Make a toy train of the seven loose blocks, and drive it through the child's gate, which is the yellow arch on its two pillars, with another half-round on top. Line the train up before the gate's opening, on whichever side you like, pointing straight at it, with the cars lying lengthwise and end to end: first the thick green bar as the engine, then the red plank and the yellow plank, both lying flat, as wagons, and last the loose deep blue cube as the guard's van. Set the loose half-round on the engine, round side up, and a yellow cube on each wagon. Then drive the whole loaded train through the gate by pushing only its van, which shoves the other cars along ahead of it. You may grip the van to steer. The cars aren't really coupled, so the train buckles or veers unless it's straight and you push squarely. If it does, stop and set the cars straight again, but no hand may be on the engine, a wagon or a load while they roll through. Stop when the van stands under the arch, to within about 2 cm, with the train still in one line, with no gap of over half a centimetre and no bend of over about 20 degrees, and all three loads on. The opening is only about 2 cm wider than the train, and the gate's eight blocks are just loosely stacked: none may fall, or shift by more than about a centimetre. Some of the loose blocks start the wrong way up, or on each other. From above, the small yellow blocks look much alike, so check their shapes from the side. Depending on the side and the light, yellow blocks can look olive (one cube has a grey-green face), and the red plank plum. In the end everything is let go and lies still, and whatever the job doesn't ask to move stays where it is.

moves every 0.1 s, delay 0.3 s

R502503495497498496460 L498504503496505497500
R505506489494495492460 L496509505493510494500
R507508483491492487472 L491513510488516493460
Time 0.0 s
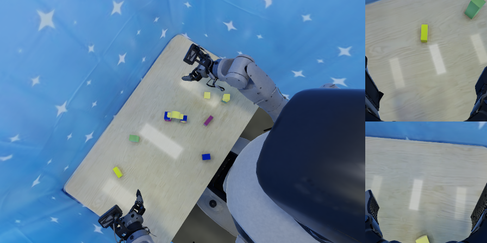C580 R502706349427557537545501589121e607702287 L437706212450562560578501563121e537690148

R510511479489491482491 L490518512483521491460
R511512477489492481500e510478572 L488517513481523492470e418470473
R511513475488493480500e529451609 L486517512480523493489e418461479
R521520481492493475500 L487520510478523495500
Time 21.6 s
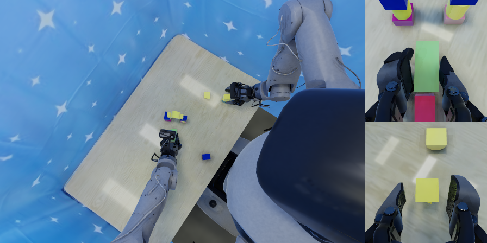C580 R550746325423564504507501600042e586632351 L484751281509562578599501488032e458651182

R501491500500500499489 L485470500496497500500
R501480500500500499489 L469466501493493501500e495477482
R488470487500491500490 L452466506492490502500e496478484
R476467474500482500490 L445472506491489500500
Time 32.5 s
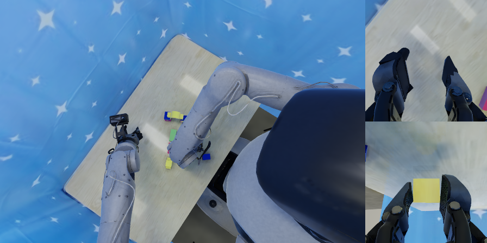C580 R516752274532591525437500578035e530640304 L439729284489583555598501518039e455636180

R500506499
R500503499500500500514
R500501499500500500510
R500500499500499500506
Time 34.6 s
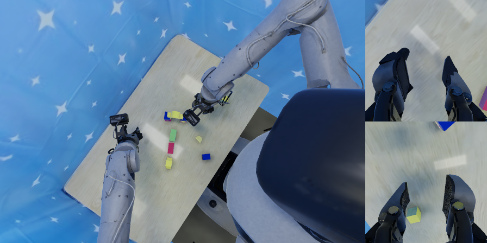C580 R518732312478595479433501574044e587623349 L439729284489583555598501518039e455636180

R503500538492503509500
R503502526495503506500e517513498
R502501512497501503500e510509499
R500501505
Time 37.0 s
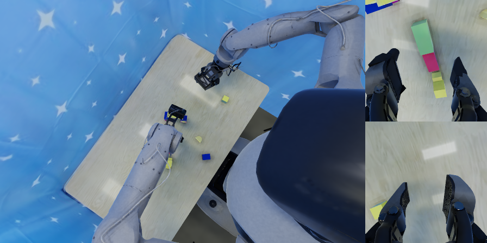C580 R520731334457582463435501576044e611630350 L492733277504599510587502452060e460633207

L544526496491518507500
L527522496493513506500
L518516498496509504500
L506508499498504503500
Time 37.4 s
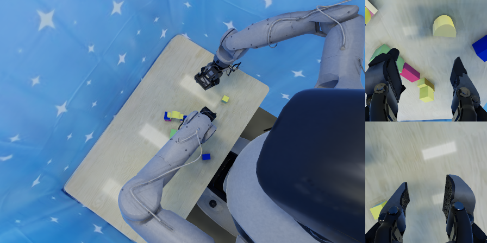C580 R520731334457582463435501576044e611630350 L512743275491600495569502428060e470639225

L503503498
L499501500
hold
hold
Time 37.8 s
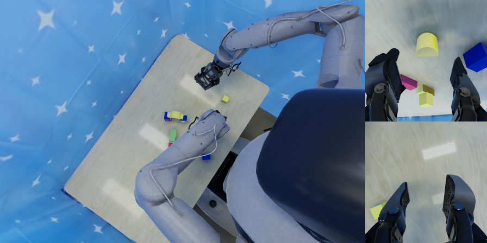C580 R520731334457582463435501576044e611630350 L517746274487599492563502422060e476643231

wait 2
L499505499496497504500
L499509498492494508500
L501518499495497506500
L501525500
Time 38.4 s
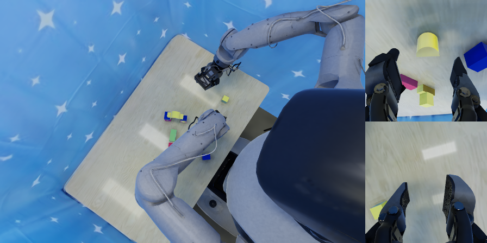C580 R520731334457582463435501576044e611630350 L516747274485598489564502424060e478644233

L499522499
L500515499
L500507500500500500464
L501504500500500500464
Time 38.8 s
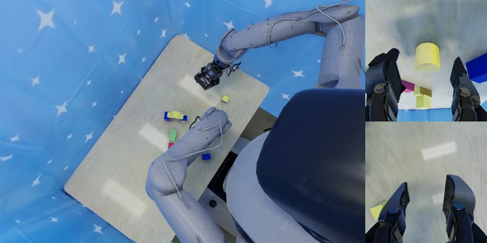C580 R520731334457582463435501576044e611630350 L516755274480597484566502425060e484648236

L500501501500500500476
L500501501500500499490
L500491501501499499490
L500480501501499499490
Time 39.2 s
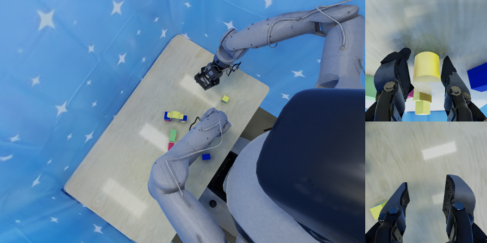C580 R520731334457582463435501576044e611630350 L516757274480597484566502425036e484649236

L496476503508495493490
L491479506515490487490
L481482505517487485490
L479484506519487484490
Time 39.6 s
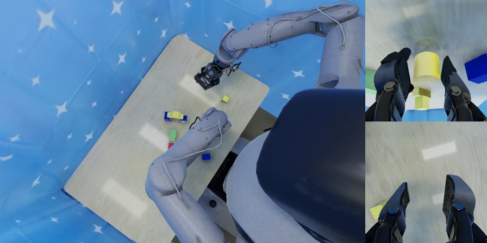C580 R520731334457582463435501576044e611630350 L517752274485598488568502427036e479647231

L477486506520487485490
L476488505520486486490
L476490505521486487490e482510436
L475491505521486488490e489514437
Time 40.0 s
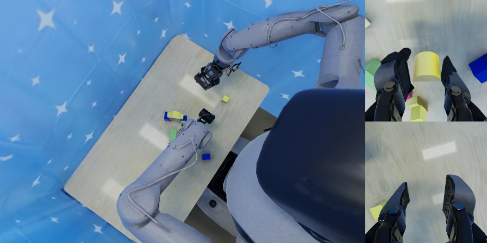C580 R520731334457582463435501576044e611630350 L509745277508599514581502441036e464644212

L476493504521486489490
L475494505522487490490
L475496504523487491490
L474497504523486492490
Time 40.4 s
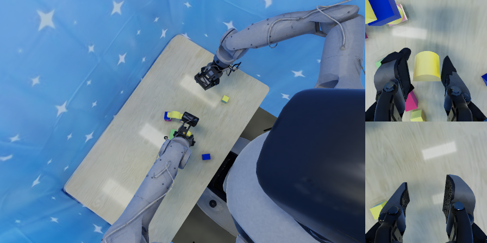C580 R520731334457582463435501576044e611630350 L500741281520586547591502459036e458647189

L475500503520487494490
L477501502518489495490
L484502502514492497490e511518484
L488504500509494499490e509515489
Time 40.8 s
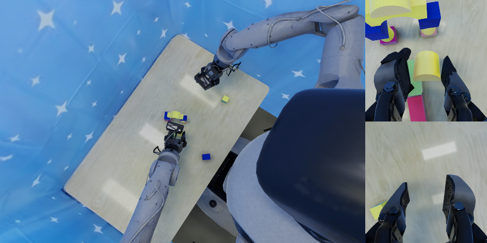C580 R520731334457582463435501576044e611630350 L490739283518563575597501476036e459653174

L494501501504497499490
L496501500
L498498501
L498498501
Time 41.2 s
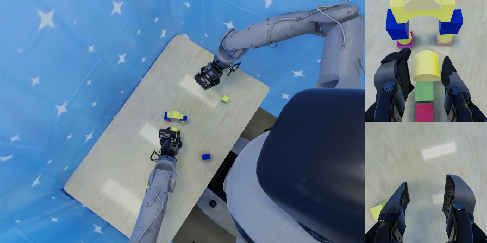C580 R520731334457582463435501576044e611630350 L485740284513551585599500484036e462658169

L498498501
L498498501
hold
hold
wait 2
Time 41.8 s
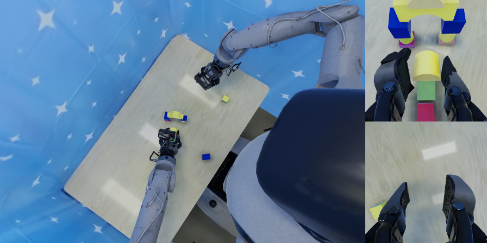C580 R520731334457582463435501576044e611630350 L485739284513551585599500485036e462658169

hold
R510504498503498497510 L500506499
R519508495506495493510 L499511499
R532513490511491489507 L500514498
R541515487515488486500 L501514497
R545517484517486485500 L502513497
R545518484518486486500 L502512498
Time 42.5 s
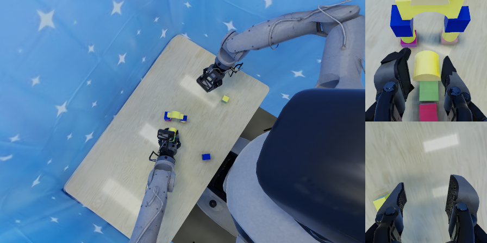C580 R527734333468589468430501572053e611629350 L484742284513551585599500485036e463659169

R540519484516487488500e493506501 L502509499
R535520485514488489500e487509502 L502507499
R524517488510492492500 L502504499500500500514
R516513490506494495500 L503503499500500500510
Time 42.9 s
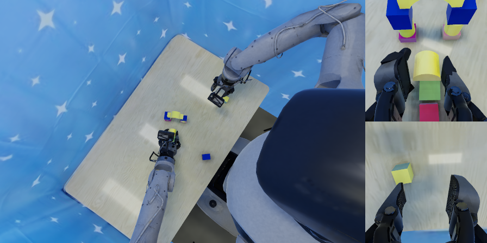C580 R545742328492599489419500558054e610629350 L484746284513551585599500485036e463661170

R508507495503496497500 L503492499500500500506
R504502496 L503481499
L498477483
L494477468499500500500
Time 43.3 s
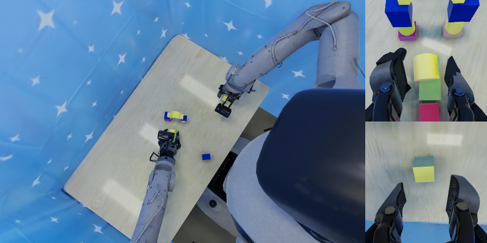C580 R552747325500600499414501551054e606631351 L484746283512551585599500485045e463660169

L493483452e507478452
L494484445498500501500e513477448
L494488441497499500500
L495487442497500500500
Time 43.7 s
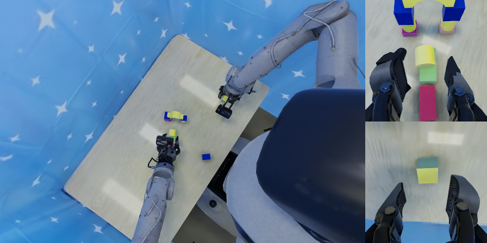C580 R552747325501600500414501551054e605631351 L483736272513551585599500484045e464653157

L494490441
L494491441498500500500
L494494440497499500500
L494495441497499501500
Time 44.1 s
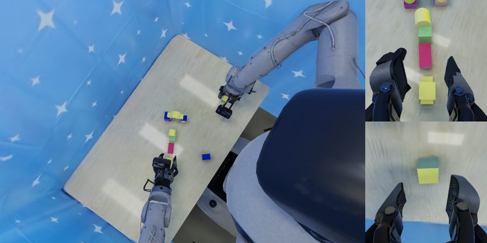C580 R552747324501600500414501551054e605631351 L480731249513554583599500484045e471641139

L496498447
L496501452498500500500
L497503465
L497504476
